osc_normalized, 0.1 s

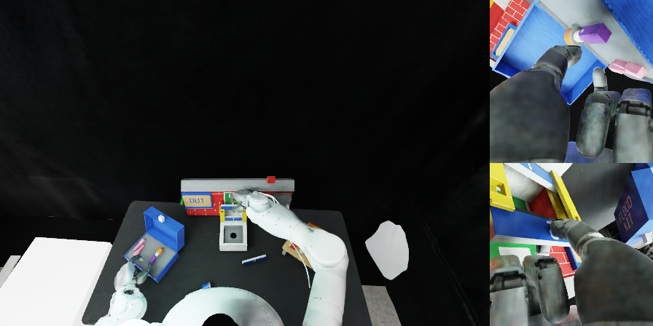R 600 8 185, 6 35 -94, -100 0 -7, 8, tips -46 -83 194, -44 -98 193, -26 -72 102, -8 -80 92, 10 -88 83. L 361 375 89, 67 -29 -68, 43 90 4, 25, tips -44 80 192, -44 114 192, -23 77 100, -6 82 91, 13 89 80. Camera -47 -36 1183, 68 -1 -73, 2 -100 3

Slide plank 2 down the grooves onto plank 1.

[-0.001, 0.001, -0.061, 0.000, 0.000, 0.000, 1.00, 0.000, 0.000, 0.000, 0.000, 0.000, 0.000, 0.000, 0.000, 0.000, 0.000, 0.000, 0.000, 0.000, 0.000, 0.000, 0.000, 0.000, 0.000, 0.000, 0.000, 0.000, 0.50, 0.000, 0.000, 0.000, 0.000, 0.000, 0.000, 0.000, 0.000, 0.000, 0.000, 0.000, 0.000, 0.000, 0.000, 0.000]
